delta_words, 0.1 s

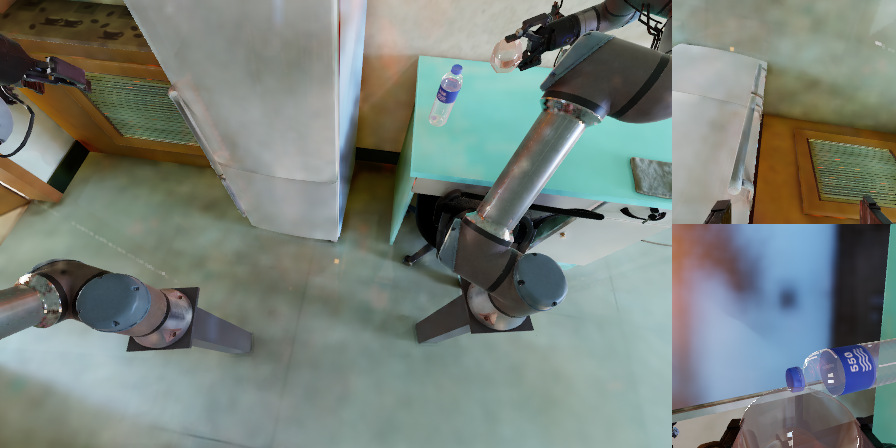R 494 602 846, -94 33 -12, 34 93 -10, 76. L -542 435 514, -2 87 49, -100 -1 -2, 87. Camera 866, -1 90 44, 100 1 0

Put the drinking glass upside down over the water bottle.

R left 20 up 10 near 1 tipnear 12 tipleft 4 close 40 L open 1
